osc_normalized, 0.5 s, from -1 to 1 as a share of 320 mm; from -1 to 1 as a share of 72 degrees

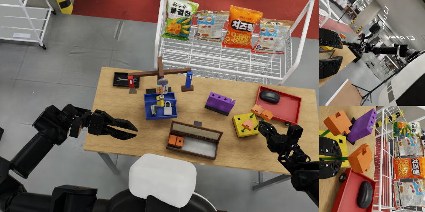R 473 -431 104, 80 32 -51, 26 -95 -17, 7. L 310 124 312, -14 -98 -13, -73 19 -66, 21. Camera -8 16 1328, 39 2 -92, 9 -100 2

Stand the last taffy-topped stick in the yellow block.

[0.000, 0.001, -0.023, 0.000, 0.000, 0.000, 1.00, 0.000, 0.000, 0.000, 0.000, 0.000, 0.000, 0.53]
